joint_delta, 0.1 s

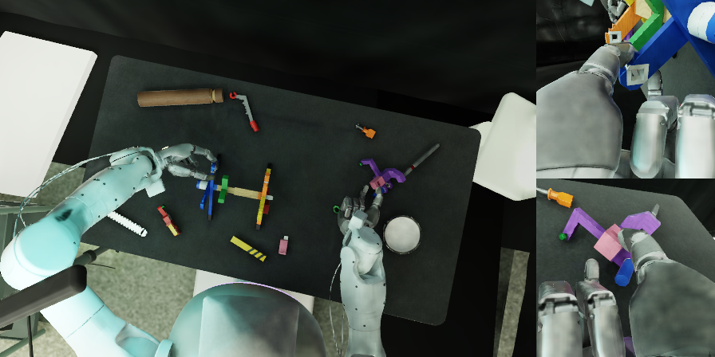R joints 0 -21 84 109 52 -56 32, 449 -280 62, 97 -22 -11, -3 -52 85, 37, tips -52 -73 200, -48 -118 200, -27 -79 96, -7 -82 91, 12 -87 82. L joints 112 -49 -62 85 -13 15 20, 421 174 133, -36 -87 -35, 70 0 -71, 27, tips -51 77 194, -50 115 195, -26 78 96, -7 82 92, 11 86 82. Camera 381 10 1287, 4 1 -100, 16 -99 0

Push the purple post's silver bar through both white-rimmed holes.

R505513512497513484511502t500500500i500500500r500500500 L500500500500500500500473t500500500m500500500r500500500
